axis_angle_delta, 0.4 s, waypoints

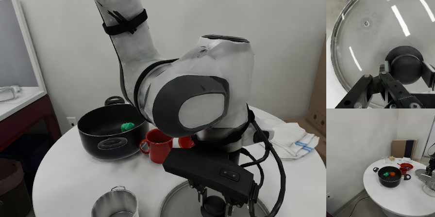R 454 -275 48, -1 0 -100, 6 100 0, 45. Camera 133 -361 429, 77 48 -42, 50 -86 -6

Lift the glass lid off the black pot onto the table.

position: 0.0 0.0 0.2; rotation: -0.97 -0.14 -0.21 0.1; gripper: 5.9
